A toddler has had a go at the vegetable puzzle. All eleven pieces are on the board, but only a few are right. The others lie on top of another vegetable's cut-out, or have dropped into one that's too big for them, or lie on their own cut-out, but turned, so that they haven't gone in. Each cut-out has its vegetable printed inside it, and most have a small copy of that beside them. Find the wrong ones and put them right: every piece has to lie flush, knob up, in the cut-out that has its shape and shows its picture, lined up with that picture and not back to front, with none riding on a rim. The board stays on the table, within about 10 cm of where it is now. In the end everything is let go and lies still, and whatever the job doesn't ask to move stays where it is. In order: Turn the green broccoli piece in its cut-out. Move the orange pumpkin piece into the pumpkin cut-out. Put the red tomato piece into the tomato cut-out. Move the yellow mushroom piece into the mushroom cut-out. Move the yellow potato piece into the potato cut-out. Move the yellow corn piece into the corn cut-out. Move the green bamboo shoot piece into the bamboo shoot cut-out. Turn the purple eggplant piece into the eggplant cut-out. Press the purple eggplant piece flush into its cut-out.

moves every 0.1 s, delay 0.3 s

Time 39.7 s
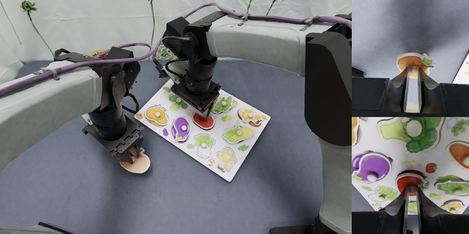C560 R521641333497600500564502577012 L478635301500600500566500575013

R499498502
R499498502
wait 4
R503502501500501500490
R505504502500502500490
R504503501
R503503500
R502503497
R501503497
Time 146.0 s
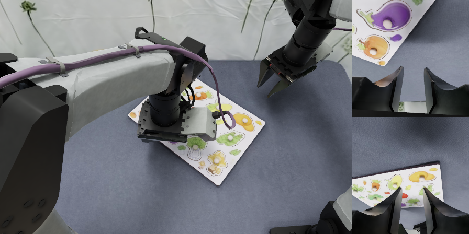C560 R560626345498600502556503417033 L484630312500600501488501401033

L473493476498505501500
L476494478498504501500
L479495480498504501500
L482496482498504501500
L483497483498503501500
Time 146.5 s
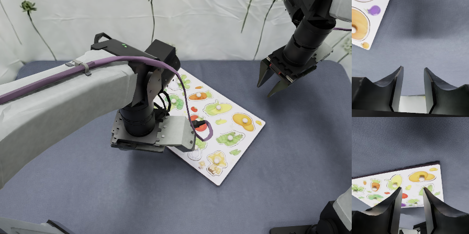C560 R560626345498600502556503417033 L475627306500600501486501401033

L484497483498503501500
L485497483498503501500
L485496483498503501500
L486497483498503501500
L488498485498503501500
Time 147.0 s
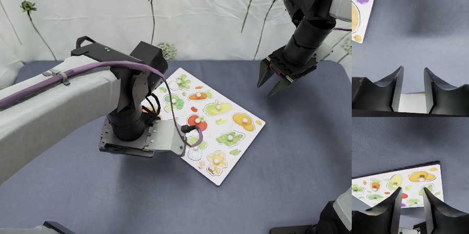C560 R560626345498600502556503417033 L472627305500600501484501401033

L490499486498502501500
L491500488498502501500
L492500488
L492500488
L492500488
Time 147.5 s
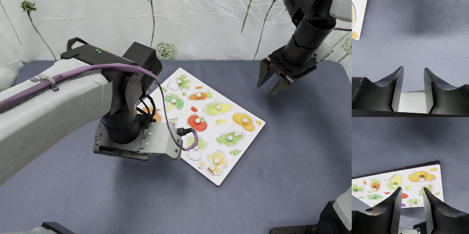C560 R560626345498600502556503417033 L470626303500600501483501401033

L493499490
L496499494
L498500497
hold
hold
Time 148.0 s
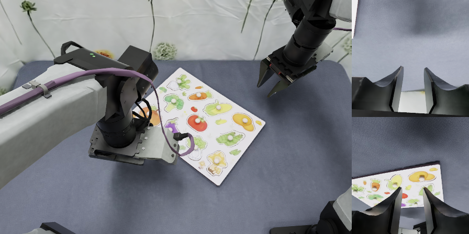C560 R560626345498600502556503417033 L468626301500600500482500402033

hold
hold
hold
hold
hold
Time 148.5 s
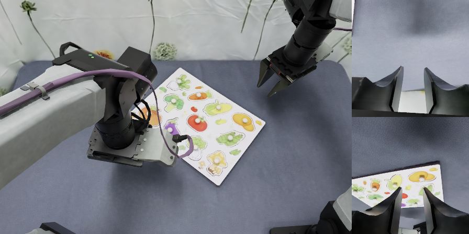C560 R560626345498600502556503417033 L468626300499600500481500402033

hold
hold
hold
hold
hold
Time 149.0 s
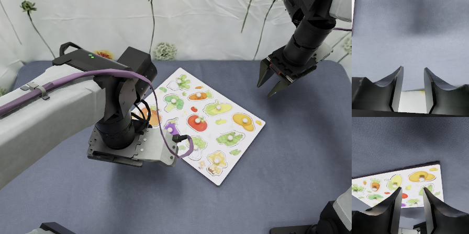C560 R560626345498600502556503417033 L468626300499600500481500402033

hold
hold
hold
hold
hold
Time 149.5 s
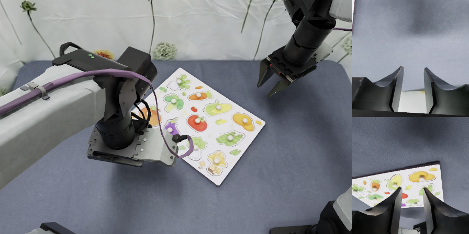C560 R560626345498600502556503417033 L468626300499600500481500402033

done
